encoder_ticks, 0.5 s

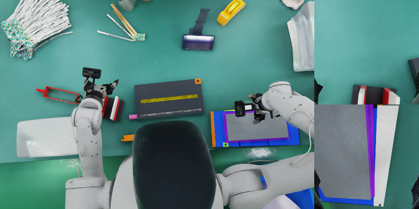R joints -111 32 77 -106 -47 -44 11, 282 -440 99, -8 8 -99, 100 -3 -8, 121. L joints 89 -84 -93 -126 78 -8 -65, 454 240 183, 79 -13 -60, -17 -99 -1, 121. Camera 147 17 1279, 16 -1 -99, -6 -100 0
780,2415,2929,839,1518,1552,2172,121,3060,1092,990,609,2931,1958,1310,121

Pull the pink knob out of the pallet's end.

739,2515,2891,862,1508,1507,2108,121,3060,1092,990,609,2931,1958,1310,121
